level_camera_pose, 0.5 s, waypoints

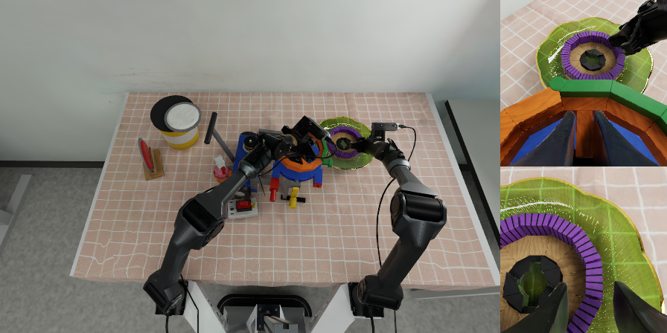R 416 881 567, 3 74 67, 100 0 -5, 32. L 182 746 488, 62 63 47, 61 -1 -79, 12. Camera 947, -2 88 47, 100 2 0
R604720392503574567600500495032 L545687372562563547561499421012

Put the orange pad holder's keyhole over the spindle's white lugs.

R604720392504574567600499495034 L545691372562564545560498420000
